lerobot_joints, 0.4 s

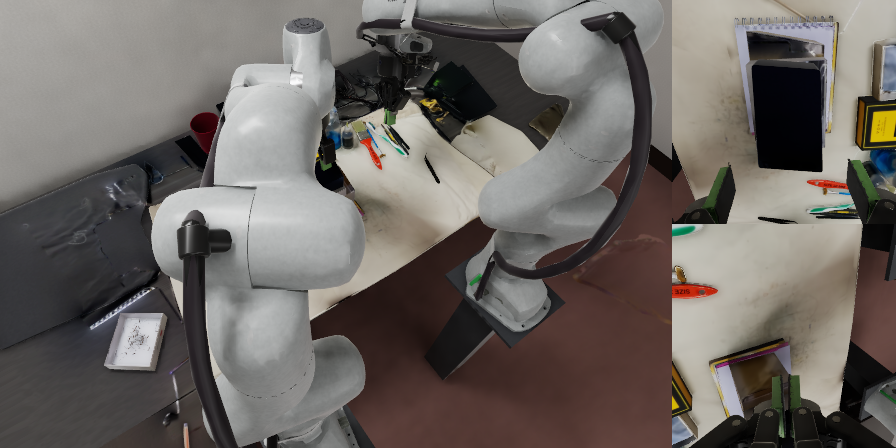R joints -40 2 37 -121 12 99 91, 438 -273 237, -37 24 -90, -91 7 40, 6. L joints -13 3 -25 -119 0 121 -124, 436 -38 252, -2 0 -100, 100 -6 -2, 88. Camera -152 310 1056, 43 -30 -85, -57 -82 0
{"right_j1.pos": -39.9, "right_j2.pos": 2.0, "right_j3.pos": 36.6, "right_j4.pos": -121.3, "right_j5.pos": 12.0, "right_j6.pos": 99.5, "right_j7.pos": 90.6, "right_grip.pos": 7, "left_j1.pos": -13.1, "left_j2.pos": 3.0, "left_j3.pos": -24.8, "left_j4.pos": -118.7, "left_j5.pos": 0.4, "left_j6.pos": 121.0, "left_j7.pos": -123.8, "left_grip.pos": 100}

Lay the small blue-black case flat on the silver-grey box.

{"right_j1.pos": -39.9, "right_j2.pos": 2.0, "right_j3.pos": 36.6, "right_j4.pos": -121.3, "right_j5.pos": 12.0, "right_j6.pos": 99.5, "right_j7.pos": 90.6, "right_grip.pos": 7, "left_j1.pos": -12.7, "left_j2.pos": 2.5, "left_j3.pos": -24.8, "left_j4.pos": -119.2, "left_j5.pos": -0.2, "left_j6.pos": 121.1, "left_j7.pos": -123.0, "left_grip.pos": 100}
